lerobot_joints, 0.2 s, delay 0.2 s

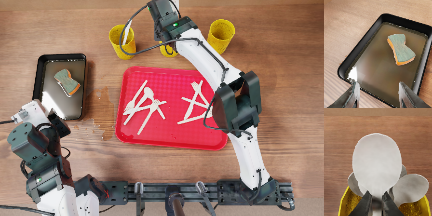R joints 30 139 126 -39 21 23, 560 1 126, 67 -4 -74, -3 -100 2, 10. L joints 30 34 22 -18 1 1, 232 377 162, 76 40 -52, 47 -88 0, 42. Camera 55 30 790, 29 0 -96, -2 -100 -1
{"right_j1.pos": 30.4, "right_j2.pos": 139.2, "right_j3.pos": 125.7, "right_j4.pos": -39.4, "right_j5.pos": 21.0, "right_j6.pos": 23.0, "right_grip.pos": 10, "left_j1.pos": 29.9, "left_j2.pos": 34.2, "left_j3.pos": 21.7, "left_j4.pos": -17.8, "left_j5.pos": 1.3, "left_j6.pos": 1.2, "left_grip.pos": 44}

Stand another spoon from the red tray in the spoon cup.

{"right_j1.pos": 29.7, "right_j2.pos": 139.4, "right_j3.pos": 124.3, "right_j4.pos": -38.3, "right_j5.pos": 21.3, "right_j6.pos": 23.9, "right_grip.pos": 40, "left_j1.pos": 29.9, "left_j2.pos": 34.2, "left_j3.pos": 21.7, "left_j4.pos": -17.8, "left_j5.pos": 1.3, "left_j6.pos": 1.2, "left_grip.pos": 43}
